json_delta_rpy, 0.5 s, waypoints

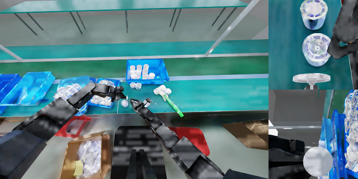R 422 48 165, 70 72 0, 0 0 -100, 40. L 452 102 167, 0 -74 -67, -100 0 0, 2. Base. Camera 215 24 692, 50 1 -87, -1 -100 -1

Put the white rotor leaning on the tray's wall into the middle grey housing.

{"right": {"position": {"x": 21.3, "y": 7.9, "z": -3.5}, "rotation": {"roll": -1.0, "pitch": -0.5, "yaw": 2.7}}, "left": {"position": {"x": 0.0, "y": -0.1, "z": 0.1}, "rotation": {"roll": 0.1, "pitch": 0.0, "yaw": 0.1}, "grip": 0.00}}
